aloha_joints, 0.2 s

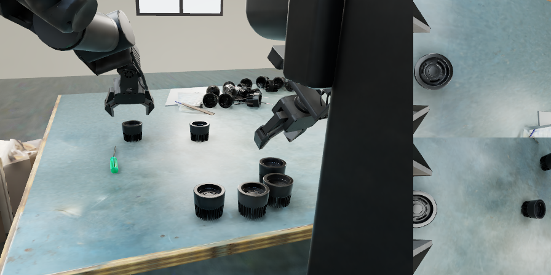R joints 16 -39 50 -123 -48 28 -51, 223 -79 104, 59 16 -79, 26 -97 0, 78. L joints -27 23 -38 -70 53 40 27, 566 195 91, 62 -3 -79, -6 -100 -1, 88. Camera -419 270 371, 90 -28 -34, -29 -96 1
[-0.479, 0.399, -0.655, -1.227, 0.931, 0.690, 0.471, 0.83, 0.275, -0.689, 0.881, -2.154, -0.834, 0.489, -0.885, 0.74]

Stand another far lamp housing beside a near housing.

[-0.516, 0.354, -0.679, -1.112, 0.896, 0.645, 0.425, 0.82, 0.275, -0.689, 0.881, -2.154, -0.834, 0.489, -0.885, 0.75]
